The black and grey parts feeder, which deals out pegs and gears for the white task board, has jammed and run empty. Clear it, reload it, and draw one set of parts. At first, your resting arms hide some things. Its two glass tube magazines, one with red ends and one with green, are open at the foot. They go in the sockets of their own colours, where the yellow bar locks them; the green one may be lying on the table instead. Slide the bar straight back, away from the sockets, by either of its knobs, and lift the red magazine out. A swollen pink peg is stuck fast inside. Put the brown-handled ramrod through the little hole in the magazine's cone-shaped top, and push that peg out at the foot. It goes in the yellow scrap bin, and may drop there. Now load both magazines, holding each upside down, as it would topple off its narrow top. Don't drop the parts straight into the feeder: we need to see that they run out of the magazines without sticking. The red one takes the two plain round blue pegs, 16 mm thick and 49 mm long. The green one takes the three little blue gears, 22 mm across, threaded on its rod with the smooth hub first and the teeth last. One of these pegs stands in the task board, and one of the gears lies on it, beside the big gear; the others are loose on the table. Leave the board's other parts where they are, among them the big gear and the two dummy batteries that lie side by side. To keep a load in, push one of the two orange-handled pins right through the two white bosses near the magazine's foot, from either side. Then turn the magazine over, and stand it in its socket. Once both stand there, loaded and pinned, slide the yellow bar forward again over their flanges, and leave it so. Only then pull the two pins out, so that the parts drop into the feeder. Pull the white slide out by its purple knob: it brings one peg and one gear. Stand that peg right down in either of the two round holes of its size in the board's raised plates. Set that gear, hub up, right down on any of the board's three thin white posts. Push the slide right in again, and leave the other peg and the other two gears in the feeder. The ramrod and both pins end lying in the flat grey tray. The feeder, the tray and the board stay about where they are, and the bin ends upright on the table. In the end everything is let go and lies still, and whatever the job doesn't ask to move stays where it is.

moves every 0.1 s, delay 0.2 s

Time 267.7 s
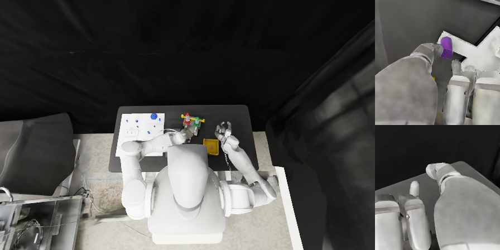C567 R568766369527495596573436476025e601738249 L497802349493600505556500583029e414717302

L501505499
L500505500
L500503500
hold
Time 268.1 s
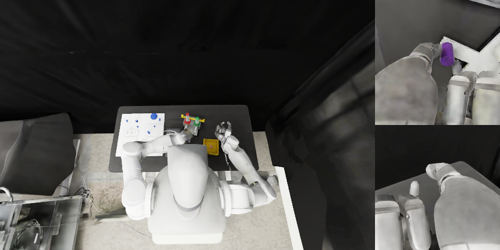C567 R568766369527495596573436476025e601738249 L497806348493600506555499583031e415718301

L501501499500500500468
L501501499500500500468
L500500499499500500484
L500500499499500500484
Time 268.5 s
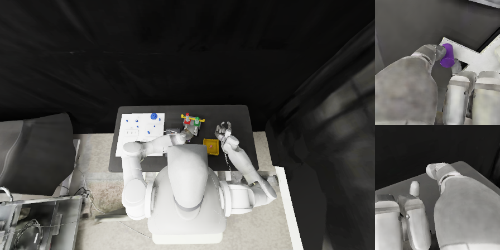C567 R568766369527495596573436476025e601738249 L497806349493600506555499583018e416719301

L500500499500500500484
L501500504
L502500509
L503500511
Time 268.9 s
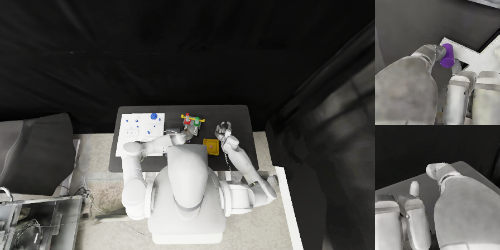C567 R568766369527495596573436476025e601738249 L497806349493600505555499583018e416719301

L503500510
L502500510
L502500510
L503500509
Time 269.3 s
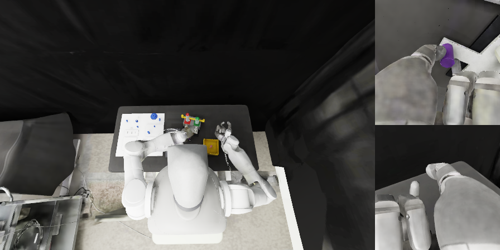C567 R568766369527495596573436476025e601738249 L498806353493600506555499583018e419719302

L503500510
L502500510
L502500510
L503500510
